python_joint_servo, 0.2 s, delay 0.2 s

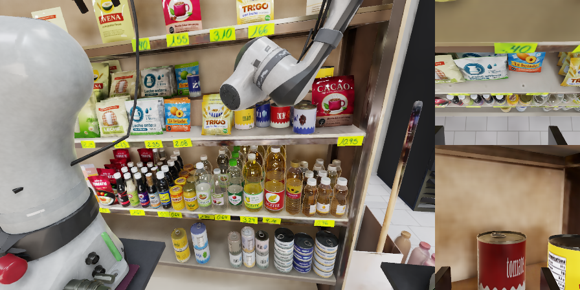R joints -14 33 57 -132 -125 76 141, 605 -112 176, 87 -49 5, -49 -87 0, 79. L joints 4 -64 5 -147 1 110 7, 325 362 388, 46 -1 -89, 0 -100 1, 88. Camera -195 -13 242, 90 21 -38, 18 -98 -10
right.servo_j([-0.239, 0.584, 1.000, -2.295, -2.174, 1.333, 2.462])
right.gripper.move(0.079)
left.servo_j([0.074, -1.114, 0.088, -2.565, 0.014, 1.923, 0.116])
left.gripper.move(0.088)

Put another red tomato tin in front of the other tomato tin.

right.servo_j([-0.237, 0.596, 1.002, -2.291, -2.174, 1.331, 2.460])
